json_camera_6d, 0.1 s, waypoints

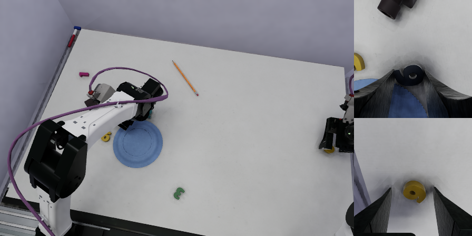R 532 98 780, 5 11 99, -99 -16 6, 64. L -203 -5 812, -64 -3 77, 43 -84 33, 39. Camera 779, 0 -36 -93
{"right": {"position": [0.532, 0.098, 0.780], "rotation": [-0.166, 0.981, -0.102, -0.985, -0.160, 0.063], "gripper": 0.064}, "left": {"position": [-0.203, -0.005, 0.812], "rotation": [-0.639, -0.537, -0.551, 0.426, -0.843, 0.328], "gripper": 0.039}}

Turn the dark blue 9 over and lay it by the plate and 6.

{"right": {"position": [0.530, 0.101, 0.783], "rotation": [-0.173, 0.979, -0.109, -0.984, -0.167, 0.063], "gripper": 0.033}, "left": {"position": [-0.203, -0.005, 0.812], "rotation": [-0.644, -0.537, -0.545, 0.425, -0.843, 0.330], "gripper": 0.049}}
